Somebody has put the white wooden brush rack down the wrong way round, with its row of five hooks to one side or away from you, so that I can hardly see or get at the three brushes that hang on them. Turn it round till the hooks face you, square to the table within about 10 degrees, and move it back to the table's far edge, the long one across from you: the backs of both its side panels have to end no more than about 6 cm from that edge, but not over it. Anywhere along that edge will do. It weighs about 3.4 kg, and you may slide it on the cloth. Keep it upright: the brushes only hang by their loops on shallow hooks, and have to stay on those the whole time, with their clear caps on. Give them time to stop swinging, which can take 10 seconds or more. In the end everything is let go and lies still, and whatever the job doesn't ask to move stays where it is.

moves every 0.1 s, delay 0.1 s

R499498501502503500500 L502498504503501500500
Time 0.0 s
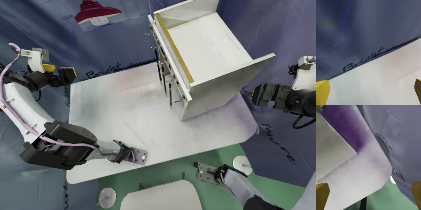C569 R582604292510587549598500478095 L390605333518553583598499479094

R499495501504506501500 L504496508505503500500
R491489500510510502500 L516499517509507499500
R483483498515513502500 L528499523512511497500
R483482497515512502500 L530498522512511497500
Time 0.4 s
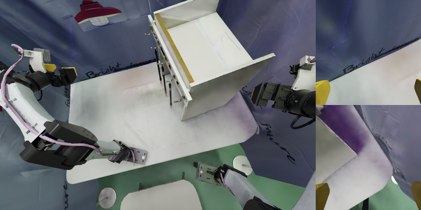C569 R581604291512585551597502474095 L392607336520551583597499477094

R483480496516513503500 L533493521513512497488
R484483497516514504500 L534490520515512497487
R482486497516513504500 L537492519515513497492
R482484495517512505500 L541495520514515496487
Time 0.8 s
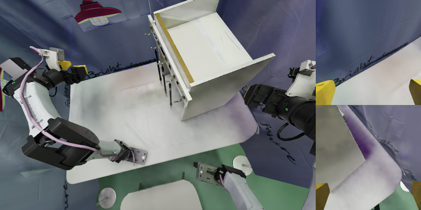C569 R573599289515578561594508467095 L401612342532544584594496466082

R484482495519513505500 L540495520514516496487
R486483496518512506500 L539495518514515496493
R486485497518512507500 L540498517513515495487
R488484498519512508500 L540500516512516494487
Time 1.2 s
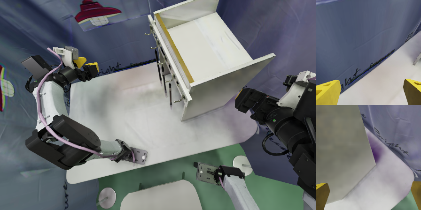C569 R565595286515568571591518463095 L414616348546536582588496453067

R489485499518511508500 L538499515512515495492
R490484499519511509500 L538501515511516495486
R491483500519511510500 L539506515510516494487
R491485501518510510500 L538507513509516494493
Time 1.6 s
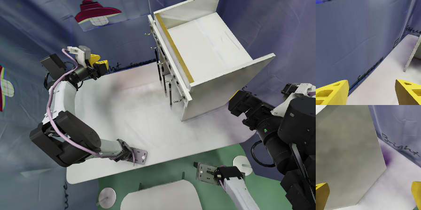C569 R559593284514558580588530463095 L426619353559527577580496440048

R492484501518510511500 L539507512509516494500
R492483502519509512500 L540506511509517495500
R492485503517509512500 L538504509509516495500
R492484503517508514500 L540506508509516495500
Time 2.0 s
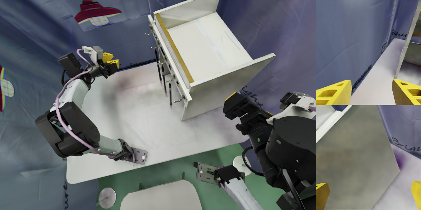C569 R554590282511547588583544466095 L438623357571519568570496428045

R491483503518508515500 L540507506509516495500
R492485502517507515500 L539506506509516496500
R490485502517507515500 L539508505508516496500
R490484502516507516500 L540509504508516496500
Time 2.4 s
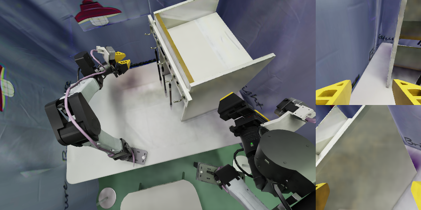C569 R549588282507537593577557471095 L451628360581512557558498418045

R490485502515506516500 L539510503507515496500
R488486501516506519500 L538514502505515496500
R484486499517505522500 L537515502504514497500
R479487498517504525500 L527513501502510498500
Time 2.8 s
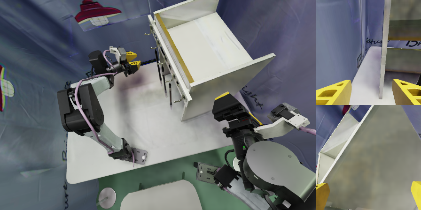C569 R543586282502526596568570479095 L464633362589507545545499411045

R479487498516504527500 L518509501500507498500
R481488496515505528500 L508500501501504499500
R481490494514504529500 L503497501502503499500
R481492492512504530500 L501496501502502499500
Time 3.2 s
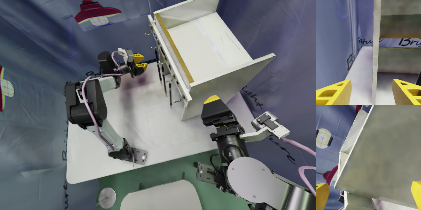C569 R533586281495514599552585491095 L470638362592507539539497408045

R481494491510503531500 L501496501
R482497489509503532500 L501497501
R482500488507502532500 L501498501
R484504487505501530500
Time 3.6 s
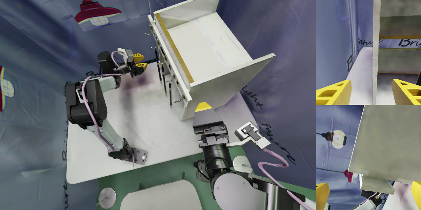C569 R523587277489504599530595499095 L470637362592506538538498408045

R488503488503501527500 L500498501
R491504490502501523500 L500497501
R494504492501501517500 L500498501
R495505493501501512500
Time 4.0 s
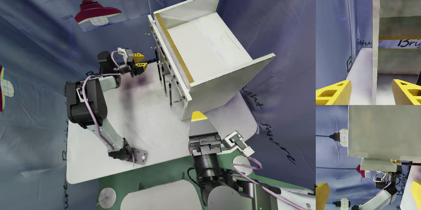C569 R518590273486499599508600502095 L470637362593505537537498407045

R496505494500501509500
R496506495500500507500
R496506496500500505500
R496506498
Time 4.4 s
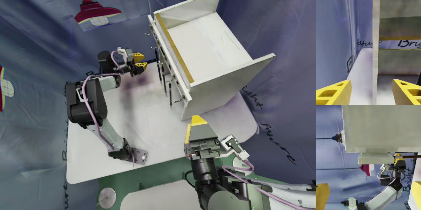C569 R516592271485497599499600503095 L470636362593505537537499407045

R496506498500499500500
R495507498500499498500
R495508497500499497500
R496506498
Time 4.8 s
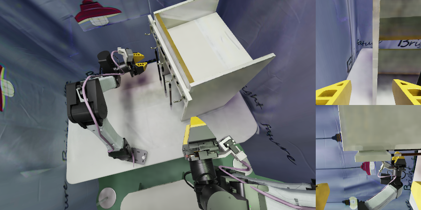C569 R515593271485497599498600503095 L470636362593505537537499407045

R498504499
R499503499
R499503499
R499503499
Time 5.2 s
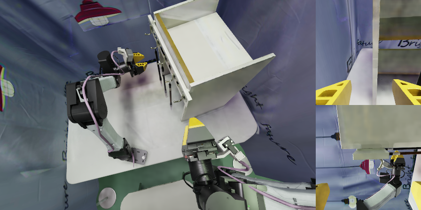C569 R515594271484497599498600503095 L470636362593505537537499407045

R499503500
R499502500
hold
hold
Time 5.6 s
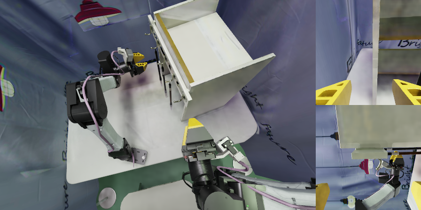C569 R515594270484497599499600503095 L470636362593505537537499407045

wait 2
R498500502500498501500 L502500503500499501500
R495499504500497502500 L505500506500498501500
R496499514500500502500 L519500510
R497498523500503503500 L531502513
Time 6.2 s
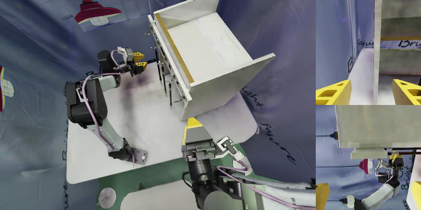C569 R514594271484497599500600503095 L471636363592505538538499407045

R497498518500502503500 L528502511
R495496519500502504500 L529500512499498501500
R496494521501504505500 L530498513
R499493519501505505500 L522497512500497501500
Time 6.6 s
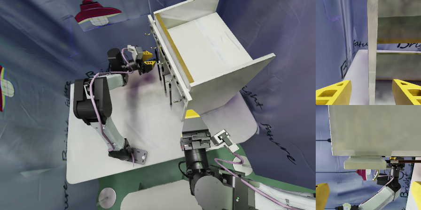C569 R514596278491498600503600502095 L481637365593507536536498407045

R497492518501502505500 L525500511500498500500
R497489518501500506500 L525501511500499500500
R499487519501500506500 L525500512
R499486517502499506500 L523499511
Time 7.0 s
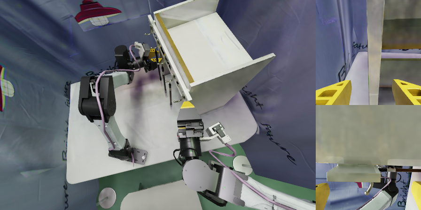C569 R513599284496499600507600501095 L490637368593507535535498406045

R502488514502500506500 L519497509501499500500
R501489512502499506500 L515498508
R500489508501499505500 L509498507
R500489506501499504500 L506499504
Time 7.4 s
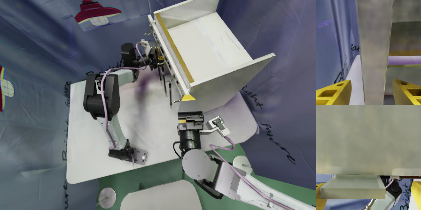C569 R514598289499499600505600501095 L496637370594507534534499406045

R500489503501499504494 L503499503500499500494
R500490502501499504494 L502499503500499500494
R500490501501499504488 L501500502500499500488
R500492501501499504488 L501501501500499500488
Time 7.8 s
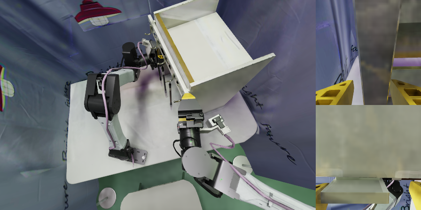C569 R514598290499499600505600501090 L497637371594507534535499406040

R500493501501499503490 L501501501499499500488
R500496501 L501501501499499500494
R501498501
hold
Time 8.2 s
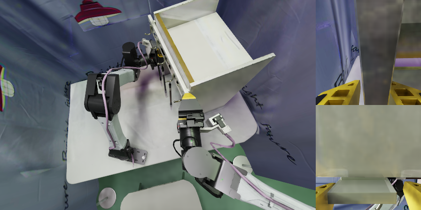C569 R514596290498498600502600502076 L497637371594507535535499406025

hold
hold
R501498499500500500494 L499501500500500500494
R501498499500500500494 L500501500500500500494
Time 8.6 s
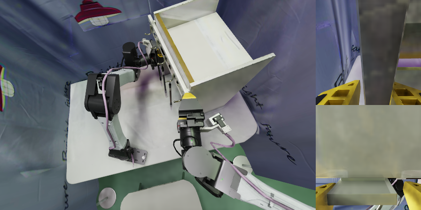C569 R514596290498498600502600502075 L498637371593507535535499406024

R501500499500500500488 L500501500500500500488
R500501500500500500488 L500500500500500500489
R500503500499501499488 L500500500500500500491
R500506500499501498488 L499500501500499500493
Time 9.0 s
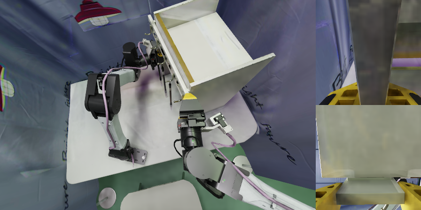C569 R514594290497497600500600503061 L498637371594507534534498406011

R500506500499501498494 L499500501500499500495
R500505500499501498494 L499500501500499500495
R500502501499501498494 L499498501500499500504
R500499501499501498504 L499496501
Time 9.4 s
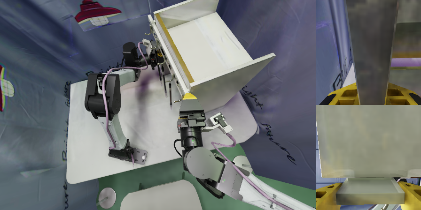C569 R514594290497497600500600503061 L498637371594507534534499406011

R501496500 L499496501
R501494500 L499495501
R501492500 L499494501
R501492500 L499494501
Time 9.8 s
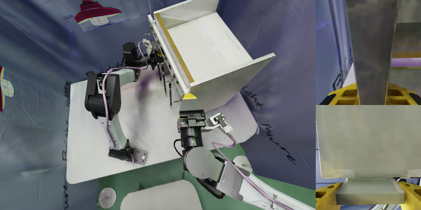C569 R514594290497498600500600502061 L498637371594507534534499406011

R500490500 L498493501
R500488500 L497492501
R501487501 L496492501
R501485501 L495491501
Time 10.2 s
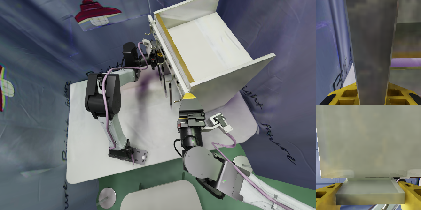C569 R514594290497498600500600502061 L498637371594507534534499406011

R500484501 L494490500
R500482502 L493490500
R500482502 L491490500
R500481503 L489489500
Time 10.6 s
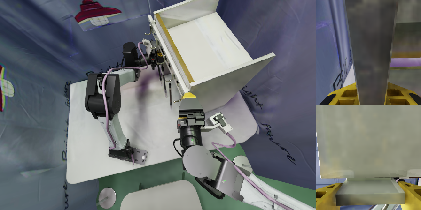C569 R514594290498499600501600501062 L498637371594507534534499406011

R500482502 L490489500
R500483502 L490489500
R500483502 L490490500
R500483502 L490489500
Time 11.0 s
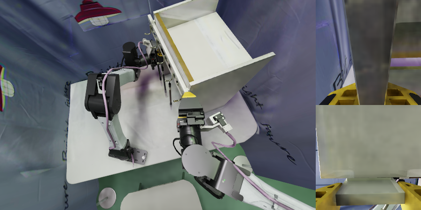C569 R514594290498500600501600500062 L498637371594507534534499406011

R500483502 L490489500
R500484501 L490490500
R501485500 L490489500
R501486499 L491489499
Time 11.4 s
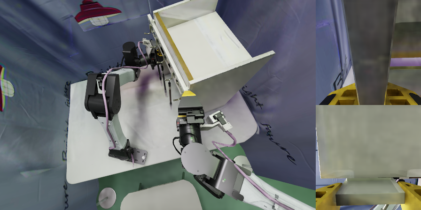C569 R514593291498501600501600499062 L498637371594508534535498406011

R501487499 L491490499
R501487498 L492490499
R501488498 L493490499
R501489498 L495490499
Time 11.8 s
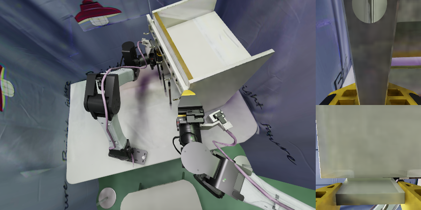C569 R513593291497501600502600499062 L497637371594508534534498406011

R502489498 L496490499
R502489498 L497490500
R503490498 L498491500
R503490498 L499491500
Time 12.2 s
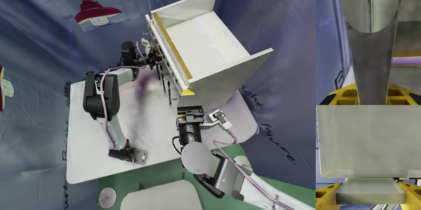C569 R513592291497500600503600500062 L496637371593509535535497406011

R504491499502501502500 L499491500
R504492499502501503500 L499491500
R504492499502501503500 L500491501
R503492499502501503500 L500491501502500498500
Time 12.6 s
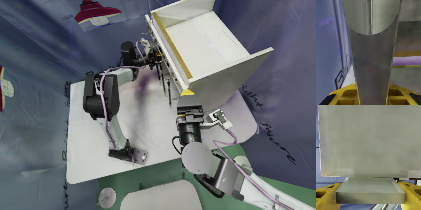C569 R513592291497500600505600500062 L496637371593509535535497406011

R503492499501501504500 L500491501503500498500
R504493499501501504500 L500491501503500498500
R504493499501501504500 L500491501503501498500
R503493499501501504500 L500491501503501498500
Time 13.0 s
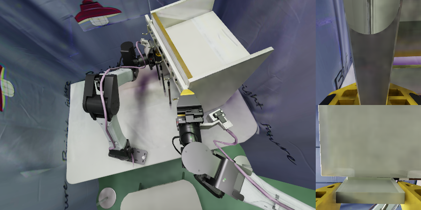C569 R513592291497500600505600500062 L495637371593509535535497406011

R503493499501501504500 L500491501503500499500
R503493498501501504500 L500491501503500499500
R503493499501501504500 L500491501503500499500
R503494499501501504500 L501491501503500499500
R503494499501501504500 L501491501503500499500
R503494499501501504500 L501491501503500499500
R503494499501501504500 L501491501503500499500
R503494499501501504500 L501491501503500499500
R503493498501501504500 L500491502503500499500
R502493498501500504500 L499491502503500499500
R500493498501500504500 L496490501503499499500
R498492498501499504500 L492490501503498499500
R496492498501498505500 L489491501504497499500
R494492498501497505500 L487490501504496499500
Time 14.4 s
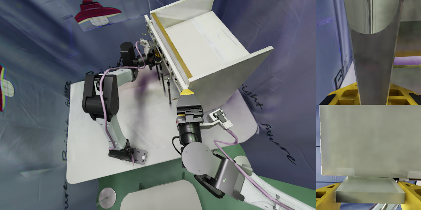C569 R513591291496500600506600500062 L495637370593509535535496407011

R492493499501497506500 L485490502504496499500
R491493499501496506500 L483490502504495499500
R488494499501496507500 L480490502505494499500
R486494499501496507500 L477490502505494499500
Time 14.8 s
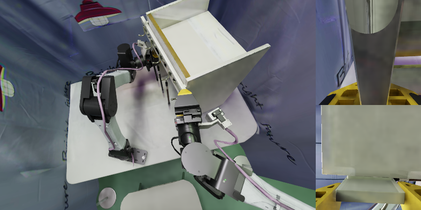C569 R511590291494500600508600501062 L491637369592509537538495407011

R484495499501496508500 L473490501505493500500
R483495500501496509500 L470490501505493500500
R483496500501497509500 L469490501505493500500
R483496500501497509500 L469490501506493500500
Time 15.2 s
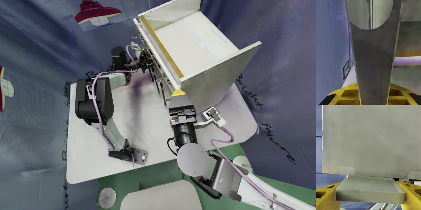C569 R507590291489500599509600501062 L483637367591509541542494409011

R485497500500498510500 L469490500506493501500
R486497500500499510500 L469490500506493501500
R487497500500499510500 L469490499506492501500
R488497500500500510500 L469490499506492501500
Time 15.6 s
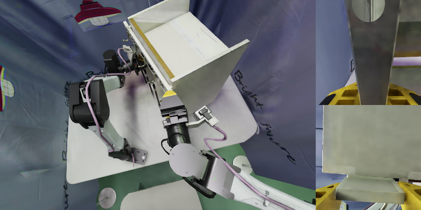C569 R501590290485500599510599502062 L474637366588508546547494412011

R490498500500501510500 L470490499506492501500
R491498501499501511500 L470490499506492501500
R493498501499502511500 L471490499506491502500
R495498502499503511500 L471490498506491502500
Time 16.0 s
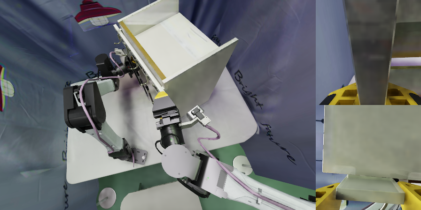C569 R496589289480499598511599503062 L465637363585508552552494415011

R496498502499503511500 L471490497506490502500
R498499502499504511500 L471490497506490502500
R500500502498504512500 L472490497506489503500
R502500503498505512500 L472490497506489503500
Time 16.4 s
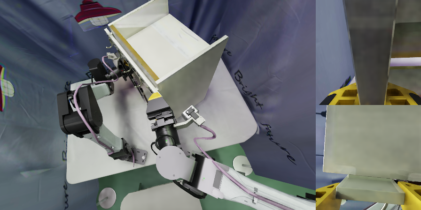C569 R492589288477499597513599504062 L456637360582508557558493419011

R505501504498506512500 L473491496506488503500
R507502504498506513500 L474491495507487504500
R511502505497507513500 L475491495507486504500
R513503506497508514500 L476491494507485504500
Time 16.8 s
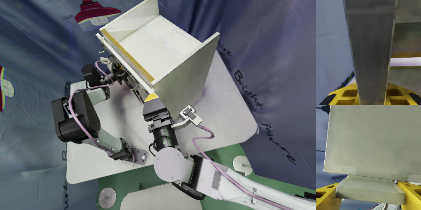C569 R490588288475499597515599505062 L449637355577508564564492424011

R518504507496508514500 L479491494507483505500
R521506508496508515500 L481492494508482505500
R526507509496507515500 L484493494508482506500
R528509510495507516500 L485493494508481506500
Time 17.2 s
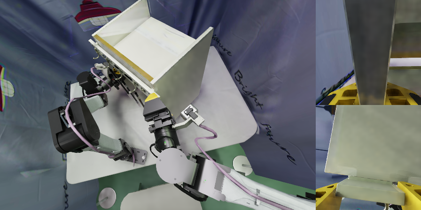C569 R491586288475498597517598506062 L444637349569508572572489432011

R530511511495507517500 L487494495508481507500
R531513512494507518500 L488495495508480508500
R533516514494506518500 L490495497508480509500
R534518516494506519500 L491496498508479509500
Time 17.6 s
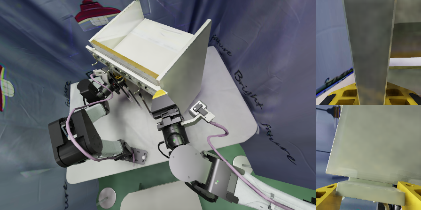C569 R497584289473498596519598507062 L443637344561509579579487441011

R535520517493507519500 L493497499508479510500
R534520518493507519500 L493498500508478510500
R533521519492507519500 L493498500507478510500
R532522520492506519500 L492499501507478511500
